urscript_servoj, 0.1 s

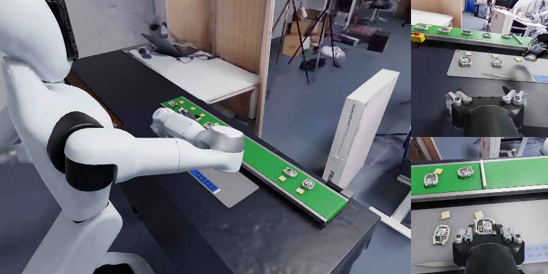R joints 14 76 -70 97 129 8 78, 519 39 55, 57 -6 -82, -10 -99 0, 48. L joints 105 -71 -36 -128 -30 25 -5, 369 237 34, 84 -15 -52, -6 -98 17, 90. Camera -115 -723 854, 53 62 -58, 76 -65 1
servoj([0.2412, 1.3212, -1.2278, 1.7001, 2.2515, 0.1474, 1.3527]) # right
rq_move(119) # right
servoj([1.8322, -1.2326, -0.6281, -2.2359, -0.5162, 0.4397, -0.0841]) # left
rq_move(0) # left

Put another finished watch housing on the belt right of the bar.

servoj([0.2574, 1.3108, -1.2190, 1.7165, 2.2671, 0.1374, 1.3580]) # right
rq_move(162) # right
